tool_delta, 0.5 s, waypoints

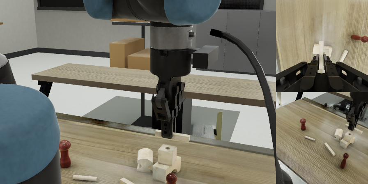R 60 240 579, 0 100 0, -40 0 -91, 9. Camera 343, 0 28 96, 100 0 0

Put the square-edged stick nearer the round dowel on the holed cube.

R501501513500500500491
